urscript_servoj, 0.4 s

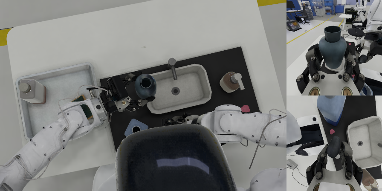R joints -39 -22 0 -131 -45 -8 39, 212 -98 140, 8 54 -84, 98 -18 -2, 38. L joints 59 -46 -27 -102 55 -19 14, 351 -21 260, 30 -95 -6, -95 -30 0, 73. Camera 160 20 1348, 15 -2 -99, -16 -99 0
servoj([-0.6817, -0.3788, 0.0034, -2.2830, -0.7928, -0.1432, 0.6884]) # right
rq_move(174) # right
servoj([1.0350, -0.7965, -0.4641, -1.7799, 0.9614, -0.3350, 0.2479]) # left
rq_move(101) # left

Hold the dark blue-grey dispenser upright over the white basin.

servoj([-0.8239, -0.4385, -0.0290, -2.1865, -0.9011, 0.0130, 0.5914]) # right
rq_move(255) # right
rq_move(186) # left
